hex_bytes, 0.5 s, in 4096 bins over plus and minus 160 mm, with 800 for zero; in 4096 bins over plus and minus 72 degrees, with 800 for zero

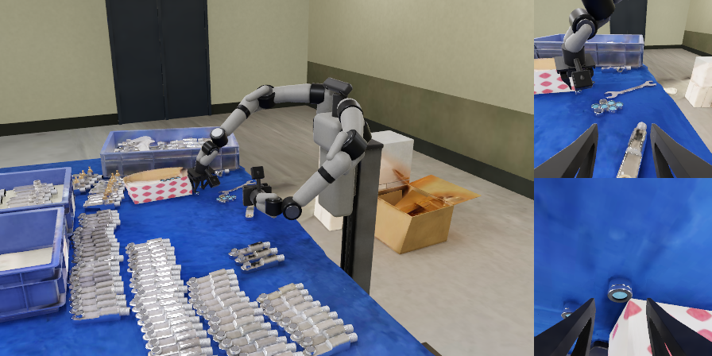R -292 748 1927, -21 95 23, -74 0 -68, 42. L -58 641 1656, -28 0 96, 96 0 28, 44. Camera 787, 0 34 94, 100 0 0

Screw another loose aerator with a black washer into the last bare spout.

7EC7EE86A7FD7FD8018867F680180280080080080C
